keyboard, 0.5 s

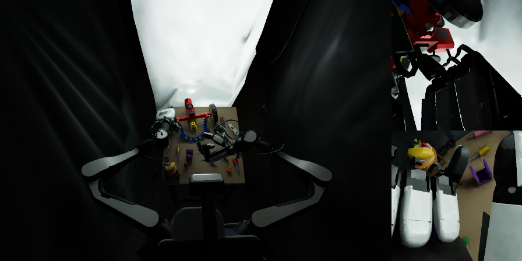R 37 961 486, -42 61 67, 63 -34 70, 31, tips 49 98 62, 51 42 67, 27 74 -2, 39 71 -18, 48 69 -36. L -88 1019 602, 65 70 29, -36 -5 93, 19, tips 33 -101 64, 36 -45 71, 25 -74 9, 40 -72 -4, 57 -69 -15. Camera 1163, 1 87 49, 100 -1 0

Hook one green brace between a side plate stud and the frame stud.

R> x2 L> d21 r6 s40 k8 q10 l14 x19
